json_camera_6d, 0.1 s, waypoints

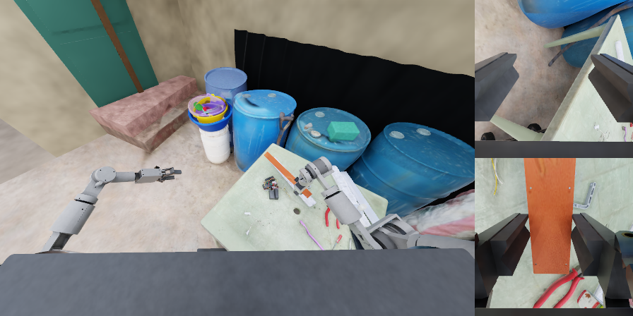R 384 182 903, 34 33 88, 74 -67 -3, 38. L -357 99 901, 58 5 81, 73 -47 -50, 62. Base. Camera 937, -1 -64 -77
{"right": {"position": [0.384, 0.182, 0.903], "rotation": [-0.580, -0.661, 0.477, 0.740, -0.672, -0.031], "gripper": 0.038}, "left": {"position": [-0.357, 0.099, 0.901], "rotation": [-0.352, -0.884, 0.309, 0.732, -0.466, -0.498], "gripper": 0.062}, "base": [0.000, 0.000, 0.000]}

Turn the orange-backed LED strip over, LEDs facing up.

{"right": {"position": [0.308, 0.155, 0.880], "rotation": [-0.839, -0.491, 0.234, 0.474, -0.871, -0.129], "gripper": 0.033}, "left": {"position": [-0.303, 0.120, 0.868], "rotation": [-0.367, -0.758, 0.540, 0.485, -0.651, -0.584], "gripper": 0.061}, "base": [0.000, 0.000, 0.000]}
